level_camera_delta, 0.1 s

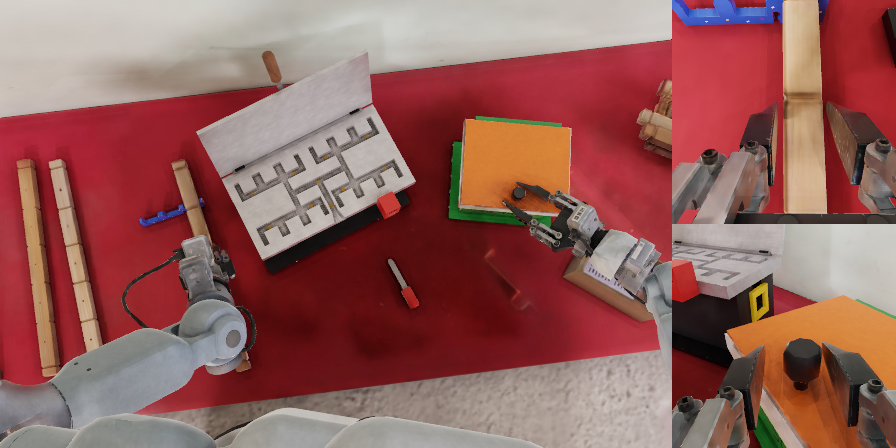R 301 1272 309, -77 25 58, 59 -6 81, 39. L -237 1390 236, -19 81 55, 94 0 33, 32. Camera 1431, 0 98 20, 100 0 0

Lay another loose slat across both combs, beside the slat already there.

R500500500500500500501 L490475498499500500501
